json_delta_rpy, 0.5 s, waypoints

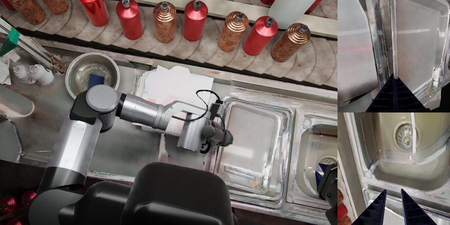R 248 -505 94, 48 -11 -87, -87 3 -49, 30. L 286 -167 52, 11 -44 -89, -6 -90 43, 2. Camera 142 1 1076, 20 4 -98, 20 -98 0

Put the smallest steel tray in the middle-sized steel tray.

{"right": {"position": {"x": -0.1, "y": 0.0, "z": 0.0}, "rotation": {"roll": 0.0, "pitch": 0.1, "yaw": -0.1}}, "left": {"position": {"x": -6.9, "y": -16.6, "z": -21.0}, "rotation": {"roll": 0.8, "pitch": -0.2, "yaw": 2.7}, "grip": 0.00}}
